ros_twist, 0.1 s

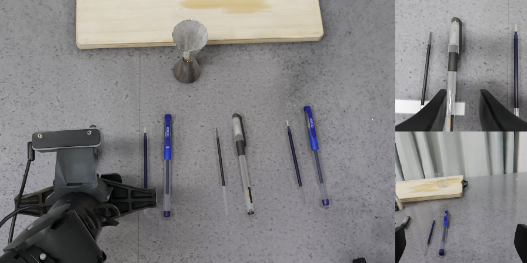R 186 -273 105, 100 9 -3, 9 -99 -12, 100. L 295 98 46, 45 -1 -89, 4 -100 3, 27. Camera 154 5 718, 30 -6 -95, -2 -100 6

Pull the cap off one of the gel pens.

right_twist: {linear: {x: 0.000, y: 0.000, z: 0.000}, angular: {x: 0.00, y: 0.00, z: 0.00}}
right_gripper: {position: 0.100}
left_twist: {linear: {x: 0.001, y: 0.006, z: 0.006}, angular: {x: -0.04, y: -0.03, z: -0.03}}
left_gripper: {position: 0.027}
